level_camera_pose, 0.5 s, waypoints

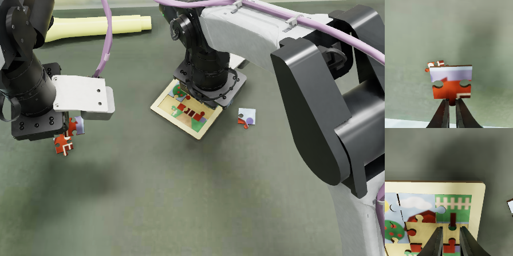R 5 695 358, -2 100 2, 82 2 -58, 14. L -223 593 267, -1 100 -2, 18 -2 -98, 5. Camera 718, -3 92 40, 100 3 0
R501674340498600502582502442014 L444648317499600498518498402005

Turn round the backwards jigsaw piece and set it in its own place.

R501675339499600501581501441014 L444648317499600498518499402001
